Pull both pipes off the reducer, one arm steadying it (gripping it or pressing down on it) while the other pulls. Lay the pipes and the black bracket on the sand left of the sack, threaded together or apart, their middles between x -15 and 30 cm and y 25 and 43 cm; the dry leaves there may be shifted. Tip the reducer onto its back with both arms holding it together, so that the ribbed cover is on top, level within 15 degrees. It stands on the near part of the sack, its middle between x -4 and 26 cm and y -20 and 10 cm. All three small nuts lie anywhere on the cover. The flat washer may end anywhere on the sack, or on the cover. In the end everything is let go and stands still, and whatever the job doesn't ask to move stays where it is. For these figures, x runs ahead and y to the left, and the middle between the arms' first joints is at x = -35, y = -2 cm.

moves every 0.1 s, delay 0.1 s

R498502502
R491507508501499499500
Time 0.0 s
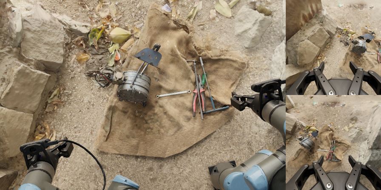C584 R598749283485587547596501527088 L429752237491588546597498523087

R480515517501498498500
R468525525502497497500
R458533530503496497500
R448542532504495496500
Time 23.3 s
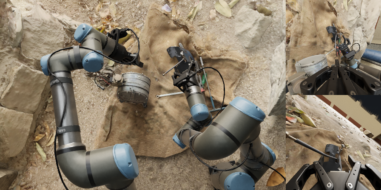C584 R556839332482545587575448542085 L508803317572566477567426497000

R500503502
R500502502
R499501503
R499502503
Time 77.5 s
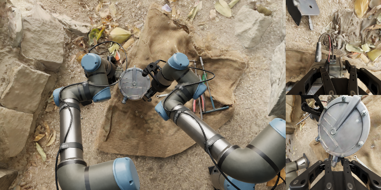C584 R511833284459584464558554561034 L475842316521598506502494600062

R498497500 L499498502
R498497500 L499498502
R498497500 L499498502
R498497500 L499499502
R498498500 L499500502
R498499500 L499500502
R498498500 L499500502
R498499500 L499501502
R499499500 L499502502
L499501502
R498499500 L499501501
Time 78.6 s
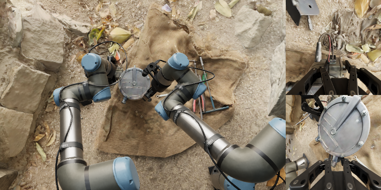C584 R511834284459584464558554561034 L475842316521598506502494600062

R500500500500500500490 L500500500
hold
hold
hold
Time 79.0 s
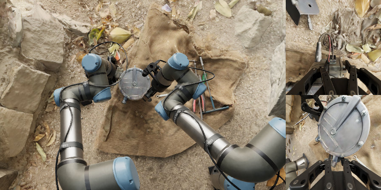C584 R511834284459584464558554561034 L475843316521598506502493600062

hold
R499499500 L500500501
R499500500 L499501501
L499500501
R499501500 L499501501
R499501500 L499501500
hold
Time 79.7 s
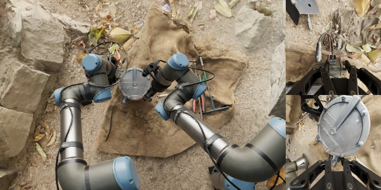C584 R511835284459584464558554561034 L475843316521598506502493600062

R499500500 L499501501
R499501501 L499501501
hold
L499501501
R500500500 L500500500
